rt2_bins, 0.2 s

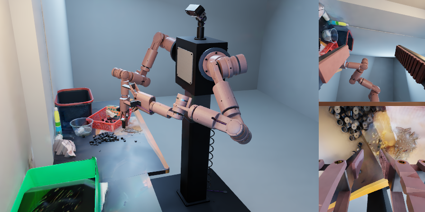R 405 -194 86, 3 -2 -100, -54 -84 0, 30. L 472 175 414, 50 -86 8, 8 14 99, 80. Base. Camera 731 1532 852, -29 -89 -34, -95 31 0

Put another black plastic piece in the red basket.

0 109 161 109 124 127 108 160 128 128 128 128 128 128 1 128 128 128
